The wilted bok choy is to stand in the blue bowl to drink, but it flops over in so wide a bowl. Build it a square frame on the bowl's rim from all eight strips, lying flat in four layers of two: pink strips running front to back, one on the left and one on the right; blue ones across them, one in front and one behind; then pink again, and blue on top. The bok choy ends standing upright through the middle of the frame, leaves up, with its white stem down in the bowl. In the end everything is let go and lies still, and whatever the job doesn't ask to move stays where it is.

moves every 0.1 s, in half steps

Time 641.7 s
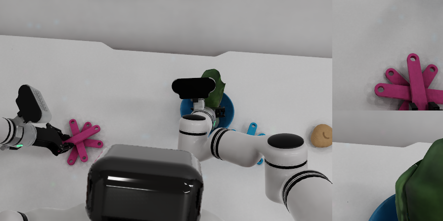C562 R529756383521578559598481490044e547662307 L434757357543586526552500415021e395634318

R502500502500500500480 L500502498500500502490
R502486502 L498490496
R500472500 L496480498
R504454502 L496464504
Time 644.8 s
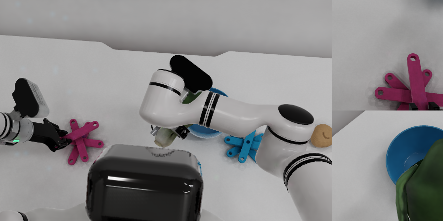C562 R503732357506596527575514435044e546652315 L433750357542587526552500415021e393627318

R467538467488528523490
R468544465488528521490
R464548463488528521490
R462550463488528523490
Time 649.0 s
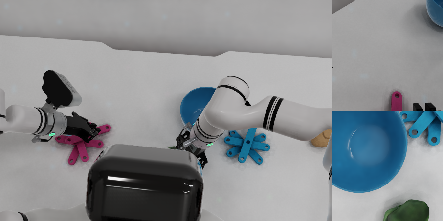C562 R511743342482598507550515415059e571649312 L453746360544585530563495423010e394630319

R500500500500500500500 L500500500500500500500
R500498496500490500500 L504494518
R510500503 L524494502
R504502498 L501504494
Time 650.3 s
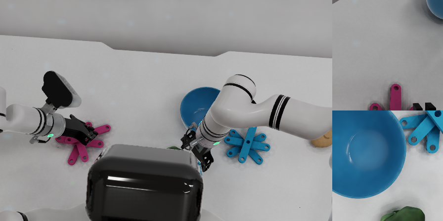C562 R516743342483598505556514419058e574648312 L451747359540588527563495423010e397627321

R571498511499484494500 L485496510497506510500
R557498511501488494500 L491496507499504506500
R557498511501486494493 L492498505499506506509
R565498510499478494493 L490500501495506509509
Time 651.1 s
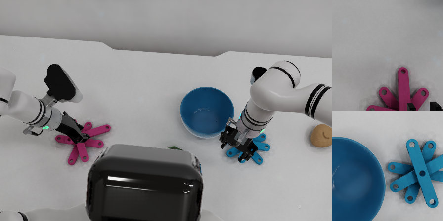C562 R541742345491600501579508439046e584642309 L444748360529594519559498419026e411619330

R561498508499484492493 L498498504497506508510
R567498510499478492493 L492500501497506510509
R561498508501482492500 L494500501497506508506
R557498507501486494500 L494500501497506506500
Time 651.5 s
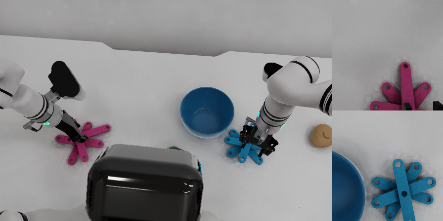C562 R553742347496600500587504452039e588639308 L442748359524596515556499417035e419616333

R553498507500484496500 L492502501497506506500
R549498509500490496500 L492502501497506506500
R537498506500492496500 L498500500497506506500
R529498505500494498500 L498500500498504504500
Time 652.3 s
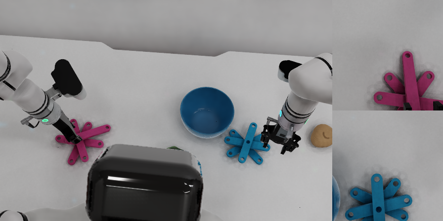C562 R566742348500600500593500462039e591638306 L439749359517598511553500415035e428616334

R515498507 L500500500498504502500
R513498507500498500500 L496500498
R511498505 L498500502500502502500
R504498504
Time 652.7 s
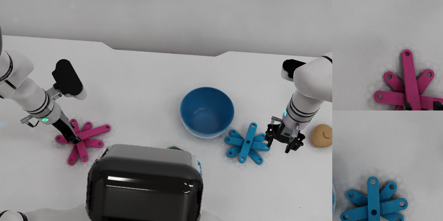C562 R569742349500600500593500464039e591637305 L438749359516598510552500415035e430617334

hold
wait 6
L507516505500502502500
L511532511502502504500
L515538505
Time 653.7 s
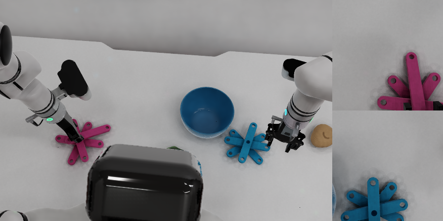C562 R569741349500600500593500464039e591637305 L439753361514598511551502414035e432620334

L508538499500502502500
L504528498
L504522496
L498512498500498500473
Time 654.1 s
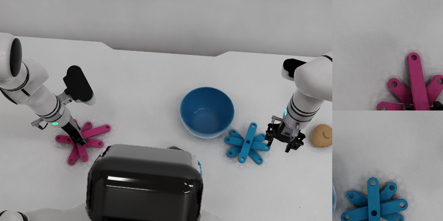C562 R569741349500600500593500464039e591637305 L440758362513598511550503413031e434625334

L500506496500500498473
L500502496500500498484
L498500496500498500489
L498500496500498500489
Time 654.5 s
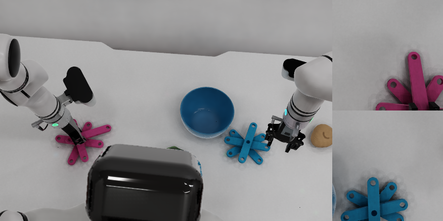C562 R569741349500600500593500464039e591637305 L440758361514598512550503413021e433625334

L498500498498498500489
L500488498
L502476500
L502458502
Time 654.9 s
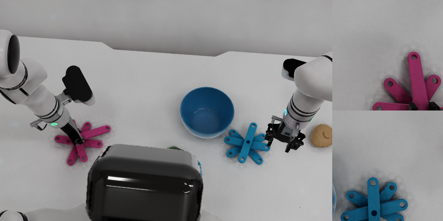C562 R569741349500600500593500464039e591637305 L440755360514599510550502414021e433623334

L499446506
L501464506
L501486508
hold
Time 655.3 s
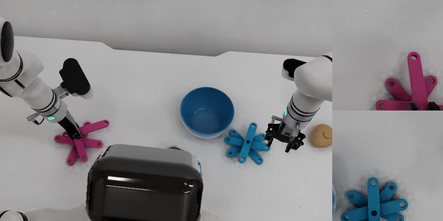C562 R569741349500600500593500464039e591637305 L440750361514598511550503414021e433617334

hold
L518492502502496498490
L537486504502494496490
L557484507501488492490
L567486510501484492490
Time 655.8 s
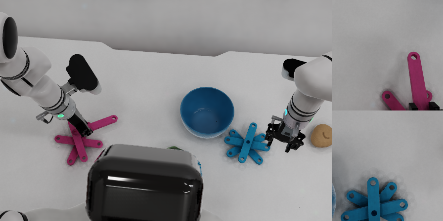C562 R569741349500600500593500464039e591637305 L448747362517598513557501418021e436615334

L560490502499488492490
L563490504501488492490
L567490506501480490490
L571490503499480488490
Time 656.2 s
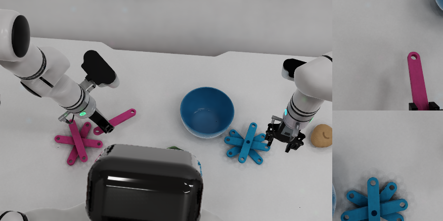C562 R569741349500600500593500464039e591637305 L462745364522596516566497425021e440613334

L569490503501480488490
L573490505501480488490
L559492504499480490490
L559492508501480490490
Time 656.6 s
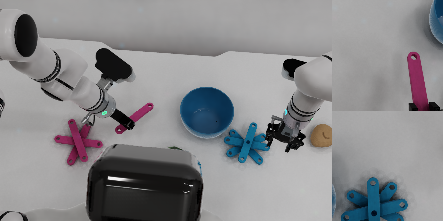C562 R569741349500600500593500464039e591637305 L474743365527595519575492434021e442613334

L569490507503476486490
L553492503501480488490
L541494506499476490490e472524501
L557490509501474488490e478536500
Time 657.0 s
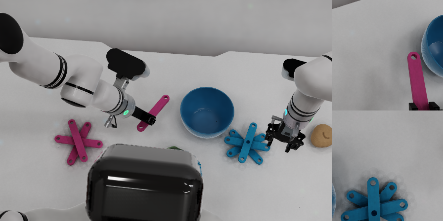C562 R569741349500600500593500464039e591637305 L487741366532592525583486447021e436618334

L553494503501482490490
L548498499499482492490
L561496504499478488490
L559496502499482488490e503542494
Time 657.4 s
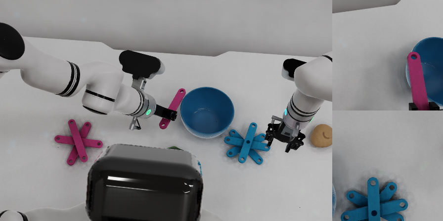C562 R569741349500600500593500464039e591637305 L501738368536588531589477461021e436625333

L554500501499482490490e509544493
L561500504501476490490
L562500500501480490490
L564502498499484490490
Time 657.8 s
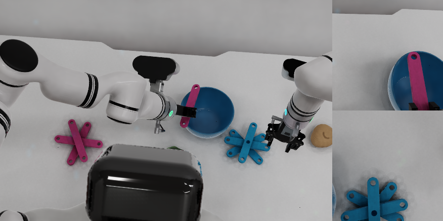C562 R569741349500600500593500464039e591637305 L513737369538585537592471474021e440633331

L567502504499482490490
L573500503501482488490
L568502499501484490490
L556506499499488494490
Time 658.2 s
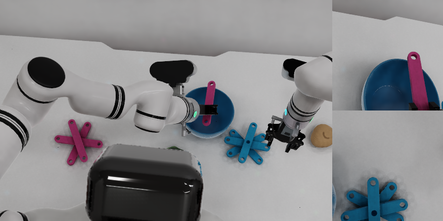C562 R569741349500600500593500464039e591637305 L526737371539582542592464486021e450639328

L548504499499490494490
L540504500499492494490
L526502497
L520508496500496498490
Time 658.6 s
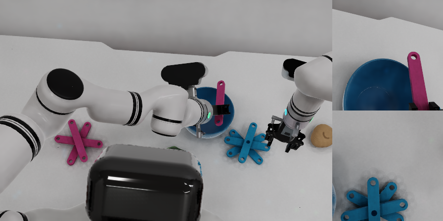C562 R569741349500600500593500464039e591637305 L533738372539581544592461491021e456642324

L518512498
L518512494
L516510496500498498490
L514510499
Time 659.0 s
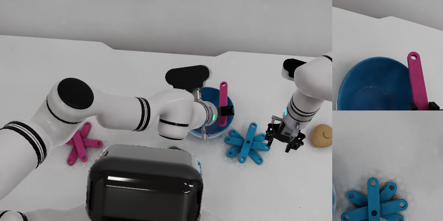C562 R569741349500600500593500464039e591637305 L535740372538580545592461492021e460644322

L516510496500498498490
L516510498500496496490
L512506497
L506502495
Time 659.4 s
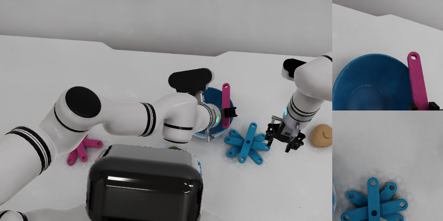C562 R569741349500600500593500464039e591637305 L537742372539580546591459494021e462646319

hold
hold
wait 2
L501502490
L500504484
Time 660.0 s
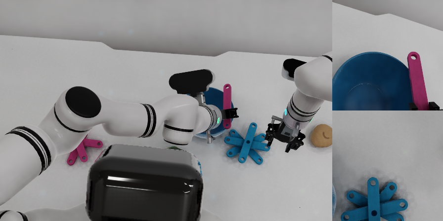C562 R569741349500600500593500464039e591637305 L538742370539580546591459494021e462646319

L497510488
L493512495502500502490
L496508496502500502514
L498506496500500502513
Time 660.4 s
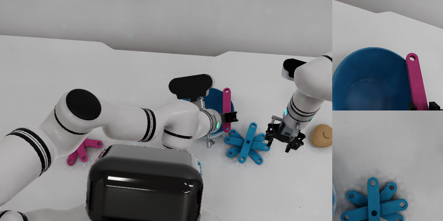C562 R569741349500600500593500464039e591637305 L538743369539579547591459493027e462647319

L498504498500500500510
L498502500
hold
hold
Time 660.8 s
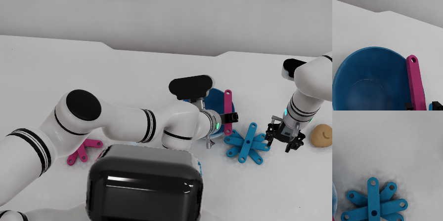C562 R569741349500600500593500464039e591637305 L537743369539579547591459493032e462646319

hold
L496478500
L494456501498498502500
L466458503498496504500
L440470500498494504500
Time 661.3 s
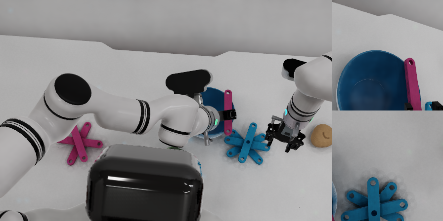C562 R569741349500600500593500464039e591637305 L535738368538580546591460495032e459642323

L436484498497494506500
L436494498497494506500e464474524
L429504495495494507500
L423506495495494509500
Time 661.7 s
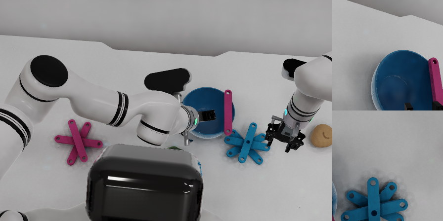C562 R569741349500600500593500464039e591637305 L520737366532584544594465500032e450637329

L452502501497494506500
L452506499497494506500
L439510492495492507500
L423514493495490509500
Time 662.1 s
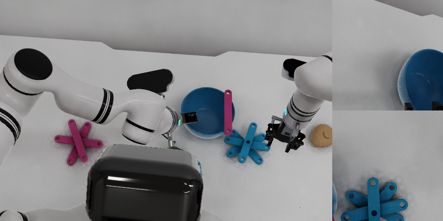C562 R569741349500600500593500464039e591637305 L508739364525587542595469506032e444636330

L452508499497494506500
L451508497495494507500
L439510494495490507500e466504501
L425514493493488509500e460506502
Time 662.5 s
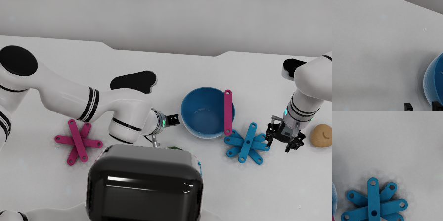C562 R569741349500600500593500464039e591637305 L498741363520589540596474512032e439636331

L453508496495494507500
L453506496497494506500
L439510492495492509500
L423514491493488511500
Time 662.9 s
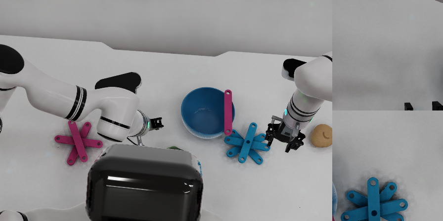C562 R569741349500600500593500464039e591637305 L485743361511592537596481519032e433635331

L452508499497492506500
L451508497496494504506
L439512492493492507506
L423514493493490509500
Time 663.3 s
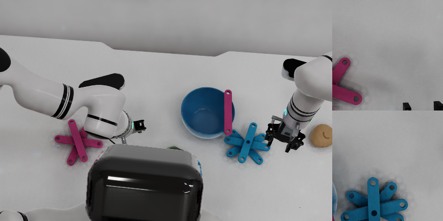C562 R569741349500600500593500464039e591637305 L474746359505594533596486524037e428634331

L453506496497494506500
L453508494497494506500
L441510492495492507500
L423514491493490509500
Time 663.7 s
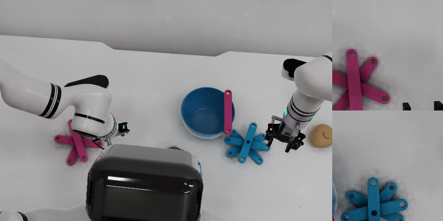C562 R569741349500600500593500464039e591637305 L464748358500595530595491529038e424634331

L453508496496494504500e471504493
L455508496496494504500e471506491
L447510493496494504500
L443510493496494504500
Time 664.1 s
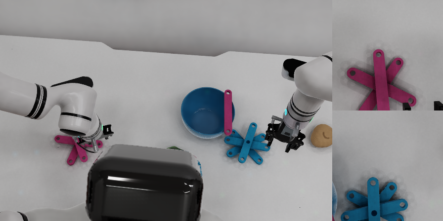C562 R569741349500600500593500464039e591637305 L452750356494596527594496533038e418634329

L457506494496496504500
L465504495
L472504499498496502500
L476504498
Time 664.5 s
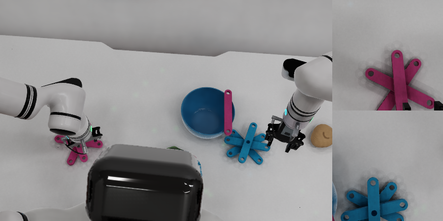C562 R569741349500600500593500464039e591637305 L446751355492597525593499535038e414634329

L482504500
L482504500
L484502500500498502500
L484502500
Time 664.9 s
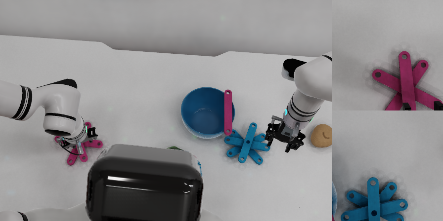C562 R569741349500600500593500464039e591637305 L443752355491597524593499536038e413634328

L484502500
L488500499
hold
hold
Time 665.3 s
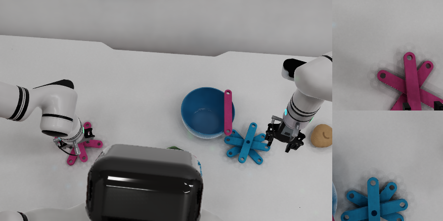C562 R569741349500600500593500464039e591637305 L441752355491596524593500537038e412634328

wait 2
L495514509498498500500
L490530517498496500500
L492536517
L497534506500496500500
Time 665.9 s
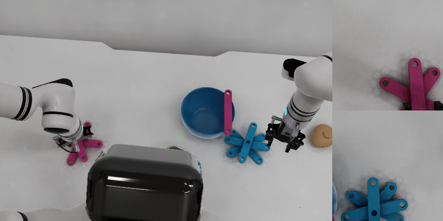C562 R569741349500600500593500464039e591637305 L439757358490597524592500539038e413637327

L500528500
L502522498
L504512498500500500471
L502504498500500500471
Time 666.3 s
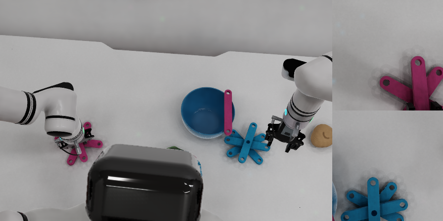C562 R569741349500600500593500464039e591637305 L439761358490597524592500540028e414640327

L502502500498500500482
L502502500498500500489
L502500500500500500489
L502500498500500500489
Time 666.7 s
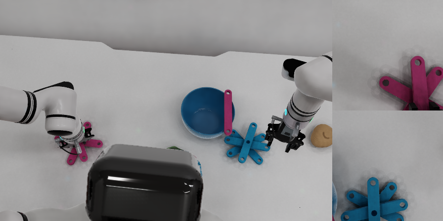C562 R569741349500600500593500464039e591637305 L439761358490597524592500540021e414640327

L502490498
L500480498
L500464504
L497452508
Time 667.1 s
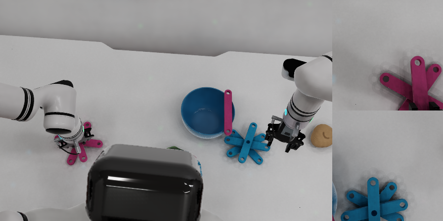C562 R569741349500600500593500464039e591637305 L439757357490597523592501539021e413637327

L497468508
L497486508
L500496504
L500496504
L498498504
L500498504
L500498502
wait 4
L518492504502504498490
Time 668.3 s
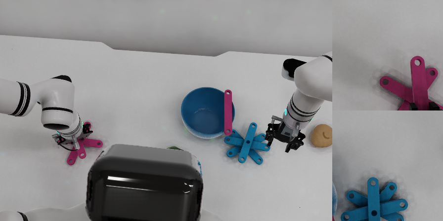C562 R569741349500600500593500464039e591637305 L439753358490597523592500539021e413634328

L537484510502506498490
L558482514502508496490
L570486513499510494490
L565490512499510494490
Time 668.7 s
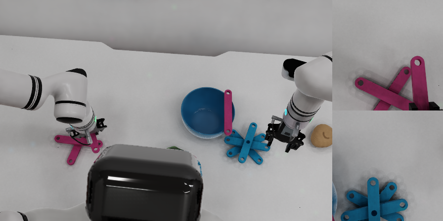C562 R569741349500600500593500464039e591637305 L449750360493597525594498534021e417633330

L566490514501510492490
L572490513501512492490
L576488515501514492490
L549492507499510494490
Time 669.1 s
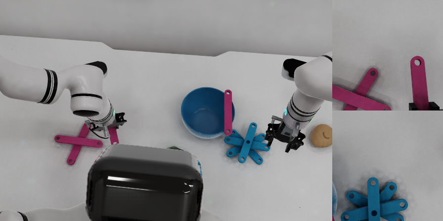C562 R569741349500600500593500464039e591637305 L463747364501597526596492525021e423632331

L547492507499508494490
L559490512501512494490
L578488515503516490490
L549494505501508494490
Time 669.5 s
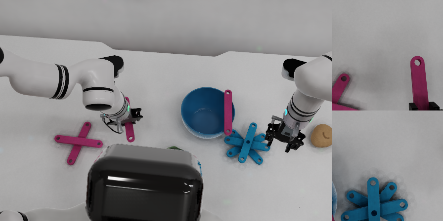C562 R569741349500600500593500464039e591637305 L474745367507596527598488517021e428632332

L545494508499508494490
L559490512499512492490
L576486517501514490490
L549494505501508494490
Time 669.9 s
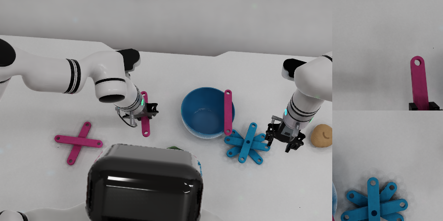C562 R569741349500600500593500464039e591637305 L485743369514595526598483509021e432632332

L547494506501508494490
L559492510501512494490
L578486515501512492490
L549494505499508494490
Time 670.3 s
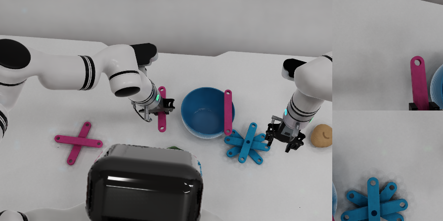C562 R569741349500600500593500464039e591637305 L497740372520594526598479501021e438633332

L543496506499506494490
L545496510500506496490
L553494507500506496490
L542498502500506496490
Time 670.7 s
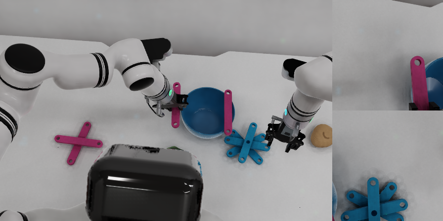C562 R569741349500600500593500464039e591637305 L505739374524594525597476496021e443635331

L526500501
L520506502
L520510500500502498490
L518512496
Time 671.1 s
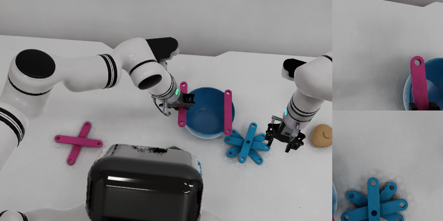C562 R569741349500600500593500464039e591637305 L509739375525594525597475495021e447636330

L516512498
L516510500
L516510498500502498490
L516510498
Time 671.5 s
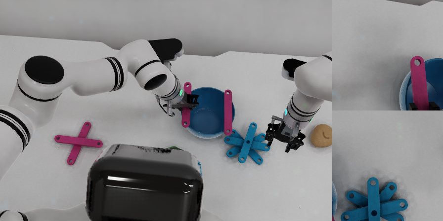C562 R569741349500600500593500464039e591637305 L512741375526593525597475494021e450638328

L510506499
L506504497
L504502498
L504502496
